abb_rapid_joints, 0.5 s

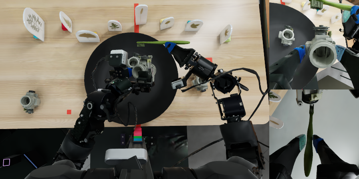R joints 7 35 -14 80 -72 -27 42, 350 -97 258, 59 81 0, -33 24 91, 13. L joints -4 -11 29 120 -36 33 64, 278 -20 228, 54 -53 -65, -17 -83 54, 59. Camera 146 1 850, 12 1 -99, -2 -100 -1
T_ROB_R: MoveAbsJ [7.3,35.0,-14.3,80.5,-71.8,-27.0,41.5], vmax, fine, tool0;
T_ROB_R: g_MoveTo 13.4;
T_ROB_L: MoveAbsJ [-4.5,-11.1,28.7,120.4,-35.7,33.4,64.2], vmax, fine, tool0;
T_ROB_L: g_MoveTo 59.2;

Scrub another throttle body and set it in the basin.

T_ROB_R: MoveAbsJ [6.9,35.0,-14.5,80.6,-71.5,-27.2,41.5], vmax, fine, tool0;
T_ROB_R: g_MoveTo 0.0;
T_ROB_L: MoveAbsJ [-4.9,-10.8,28.3,120.8,-35.6,33.2,63.6], vmax, fine, tool0;
T_ROB_L: g_MoveTo 18.3;
